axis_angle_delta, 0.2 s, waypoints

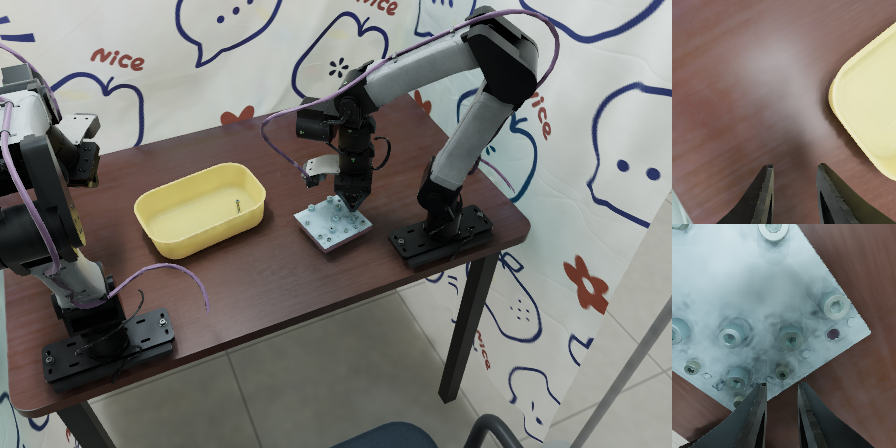R 111 -176 62, 0 0 -100, 87 -50 0, 17. L 252 276 164, 37 -20 -91, -47 -88 0, 24. Camera -623 190 828, 64 -29 -71, -41 -91 0

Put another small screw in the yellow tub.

right position: 0.1 0.1 -1.2; rotation: -0.33 0.91 0.23 0.7; gripper: 1.6
left position: 0.0 0.0 0.0; rotation: 0.83 0.32 0.46 0.5; gripper: 2.4
